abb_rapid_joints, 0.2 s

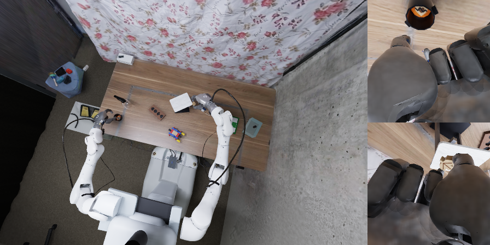R joints -14 -21 -17 -78 -37 19 60, 664 -66 253, -10 36 -93, -95 -32 -2, 27, tips -26 -152 234, -25 -188 233, 0 -139 141, 17 -145 132, 34 -150 121. L joints 86 45 -25 -119 27 36 -27, 463 524 114, 26 -23 -94, 59 81 -3, 36, tips -43 146 235, -42 192 234, -8 139 139, 10 147 132, 30 150 125. Camera 310 -83 1305, 19 5 -98, 25 -97 0
T_ROB_R: MoveAbsJ [-14.2,-21.3,-16.7,-78.4,-36.9,18.7,59.7], vmax, fine, tool0;
T_ROB_R: g_MoveTo 26.7;
T_ROB_R: Set_thumb [-26.4,-152.2,233.7];
T_ROB_R: Set_index [-25.2,-188.2,233.5];
T_ROB_R: Set_middle [-0.3,-139.0,141.4];
T_ROB_R: Set_ring [17.4,-144.6,131.6];
T_ROB_R: Set_little [34.0,-149.8,121.2];
T_ROB_L: MoveAbsJ [86.1,45.2,-24.6,-119.1,27.3,36.3,-27.2], vmax, fine, tool0;
T_ROB_L: g_MoveTo 36.3;
T_ROB_L: Set_thumb [-43.0,145.6,234.8];
T_ROB_L: Set_index [-42.2,191.8,234.2];
T_ROB_L: Set_middle [-8.4,139.1,139.3];
T_ROB_L: Set_ring [9.9,146.7,132.5];
T_ROB_L: Set_little [30.1,149.7,124.9];

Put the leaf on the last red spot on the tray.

T_ROB_R: MoveAbsJ [-16.9,-22.8,-13.1,-80.5,-35.3,15.5,60.8], vmax, fine, tool0;
T_ROB_R: g_MoveTo 0.0;
T_ROB_R: Set_index [-25.2,-188.1,233.4];
T_ROB_L: g_MoveTo 38.7;
T_ROB_L: Set_thumb [-42.9,145.7,234.8];
T_ROB_L: Set_index [-42.0,191.4,234.2];
T_ROB_L: Set_middle [-8.4,139.1,139.4];
